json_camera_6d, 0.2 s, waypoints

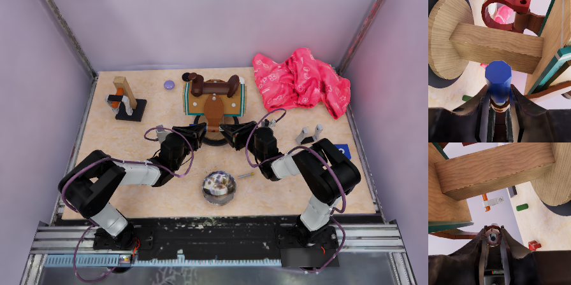R 37 -52 970, -56 -59 58, 1 70 72, 19. L -44 -53 972, 30 -68 67, -1 -70 -71, 22. Camera 951, -3 -49 -87
{"right": {"position": [0.037, -0.052, 0.970], "rotation": [0.828, -0.410, 0.383, 0.011, 0.695, 0.719], "gripper": 0.019}, "left": {"position": [-0.044, -0.053, 0.972], "rotation": [-0.953, -0.206, 0.222, -0.014, -0.705, -0.710], "gripper": 0.022}}

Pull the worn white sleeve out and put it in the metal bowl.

{"right": {"position": [0.040, -0.052, 0.970], "rotation": [0.840, -0.397, 0.370, 0.011, 0.694, 0.720], "gripper": 0.011}, "left": {"position": [-0.071, -0.053, 0.974], "rotation": [-0.967, -0.181, 0.179, -0.001, -0.699, -0.716], "gripper": 0.008}}
